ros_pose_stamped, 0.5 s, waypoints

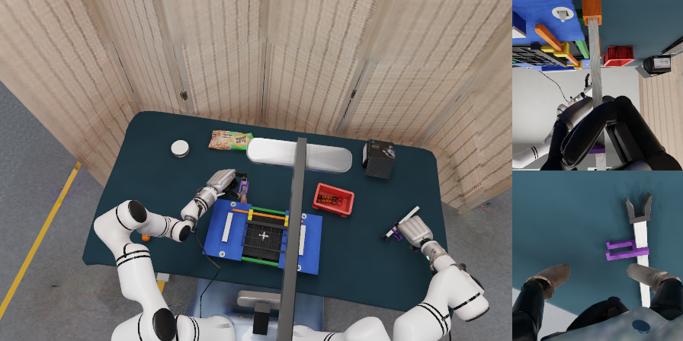R 389 -522 62, 5 -26 -96, 86 50 -9, 58, tips 13 87 131, 5 138 152, -8 77 94, -25 82 78, -43 75 77. L 479 93 160, -7 -91 -40, 99 -10 5, 12, tips 16 97 110, 44 110 139, 34 76 79, 51 74 70, 61 80 51. Camera 14 26 1205, 46 3 -89, 10 -99 2
right_pose: {position: {x: 0.3894, y: -0.5216, z: 0.0620}, orientation: {x: 0.492, y: 0.860, z: -0.101, w: 0.088}}
right_gripper: {position: 0.0581}
right_thumb: {thumb_x: 0.0130, thumb_y: 0.0869, thumb_z: 0.1313}
right_index: {index_x: 0.0048, index_y: 0.1376, index_z: 0.1524}
right_middle: {middle_x: -0.0080, middle_y: 0.0775, middle_z: 0.0940}
right_ring: {ring_x: -0.0247, ring_y: 0.0817, ring_z: 0.0775}
right_little: {little_x: -0.0431, little_y: 0.0754, little_z: 0.0770}
left_pose: {position: {x: 0.4786, y: 0.0930, z: 0.1604}, orientation: {x: 0.630, y: 0.552, z: -0.392, w: 0.382}}
left_gripper: {position: 0.0116}
left_thumb: {thumb_x: 0.0159, thumb_y: 0.0971, thumb_z: 0.1104}
left_index: {index_x: 0.0436, index_y: 0.1099, index_z: 0.1386}
left_middle: {middle_x: 0.0342, middle_y: 0.0757, middle_z: 0.0788}
left_ring: {ring_x: 0.0510, ring_y: 0.0745, ring_z: 0.0699}
left_little: {little_x: 0.0608, little_y: 0.0804, little_z: 0.0512}

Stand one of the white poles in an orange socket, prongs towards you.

right_gripper: {position: 0.0631}
right_thumb: {thumb_x: 0.0130, thumb_y: 0.0877, thumb_z: 0.1305}
right_index: {index_x: 0.0048, index_y: 0.1374, index_z: 0.1524}
left_pose: {position: {x: 0.4782, y: 0.0930, z: 0.1539}, orientation: {x: 0.628, y: 0.554, z: -0.390, w: 0.384}}
left_gripper: {position: 0.0000}
left_thumb: {thumb_x: 0.0163, thumb_y: 0.0969, thumb_z: 0.1112}
left_index: {index_x: 0.0435, index_y: 0.1095, index_z: 0.1384}
